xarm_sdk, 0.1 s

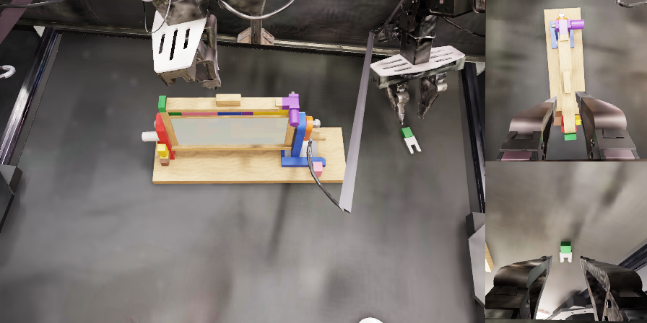R 262 -292 44, -40 -16 -90, 38 -93 0, 34. L 172 39 240, -1 -31 -95, -100 -5 2, 20. Camera -168 -42 699, 42 5 -90, 11 -99 -1
right.set_servo_cartesian([262.3, -291.5, 44.1, -179.9, 25.4, 22.1])
right.set_gripper_position(403)
left.set_servo_cartesian([172.1, 38.9, 239.9, 178.7, -18.1, -87.0])
left.set_gripper_position(241)

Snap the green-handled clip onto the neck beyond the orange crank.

right.set_servo_cartesian([260.4, -292.2, 39.0, -179.8, 25.4, 22.3])
left.set_servo_cartesian([172.1, 38.9, 239.8, 178.7, -18.1, -87.0])
left.set_gripper_position(244)
